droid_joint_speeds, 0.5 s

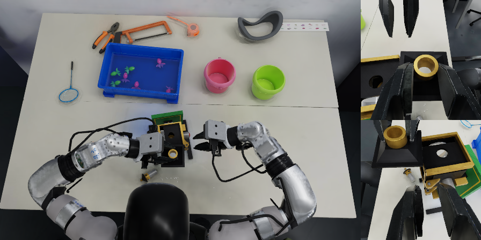R joints -90 -85 79 -7 69 9 60, 263 -82 255, -2 83 -56, 100 2 0, 24. L joints -73 69 -40 -32 -76 44 -32, 225 -10 270, 2 -86 -51, -100 -3 0, 26. Camera 24 -32 1079, 35 0 -94, 2 -100 1

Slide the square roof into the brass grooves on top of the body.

[0.00, 0.00, 0.00, 0.00, 0.00, 0.00, 0.00, 0.70, 0.05, -0.05, -0.04, -0.01, 0.07, -0.03, 0.04, 1.00]
